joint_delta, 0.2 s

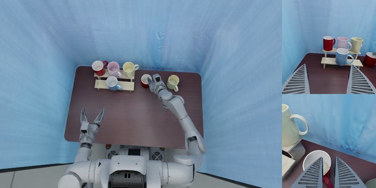R joints -38 -32 -21 -115 55 -62 -26, 616 -114 106, 69 25 -68, 34 -94 0, 34. L joints 126 -18 -6 -162 4 17 -19, 336 260 223, 93 1 -38, 2 -100 3, 119. Camera 67 -41 1412, 31 0 -95, 2 -100 1

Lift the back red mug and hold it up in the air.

R506498481525480528518502
